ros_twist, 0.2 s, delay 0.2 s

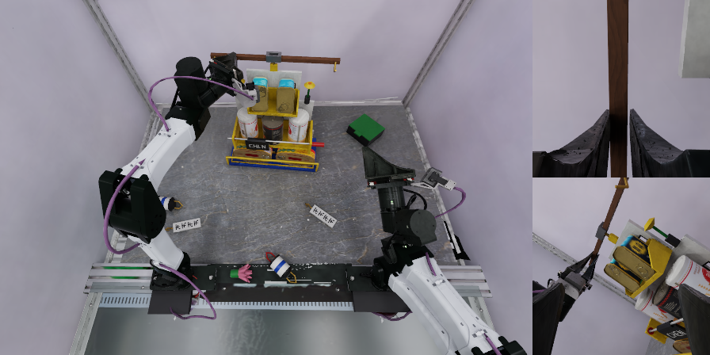R 257 -225 318, 92 8 39, 40 -37 -84, 83. L 534 126 399, 79 -61 0, -1 -1 -100, 12. Camera -108 16 857, 49 3 -87, 1 -100 -3

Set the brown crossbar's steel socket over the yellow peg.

right_twist: {linear: {x: 0.000, y: 0.000, z: 0.000}, angular: {x: 0.00, y: 0.00, z: 0.00}}
right_gripper: {position: 0.084}
left_twist: {linear: {x: 0.013, y: -0.004, z: -0.095}, angular: {x: 0.01, y: 0.03, z: -0.01}}
left_gripper: {position: 0.000}
